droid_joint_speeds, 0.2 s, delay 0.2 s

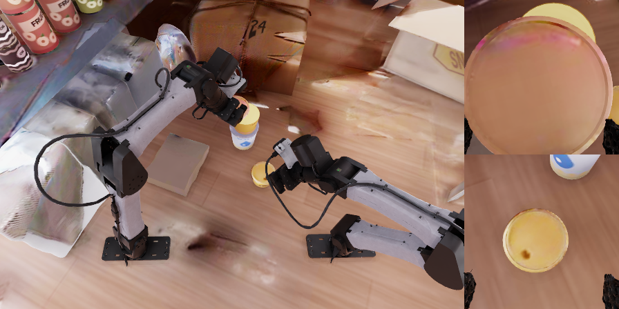R joints 42 55 37 -33 0 0, 204 -129 136, 47 42 -78, 66 -75 0, 92. L joints -39 107 111 -67 0 -2, 350 28 237, 35 -27 -90, -61 -79 0, 92. Camera -199 17 900, 52 0 -86, -1 -100 -1

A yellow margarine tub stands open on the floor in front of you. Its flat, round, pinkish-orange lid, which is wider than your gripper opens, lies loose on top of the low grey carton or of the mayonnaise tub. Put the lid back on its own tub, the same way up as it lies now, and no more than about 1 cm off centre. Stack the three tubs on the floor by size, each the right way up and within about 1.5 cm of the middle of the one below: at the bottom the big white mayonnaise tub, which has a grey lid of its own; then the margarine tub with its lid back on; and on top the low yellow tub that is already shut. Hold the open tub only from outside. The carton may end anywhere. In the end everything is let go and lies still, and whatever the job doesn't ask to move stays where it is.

[0.00, 0.02, 0.01, 0.01, 0.00, -0.01, 0.00, 0.01, 0.06, -0.10, 0.15, 0.01, 0.02, 0.05]
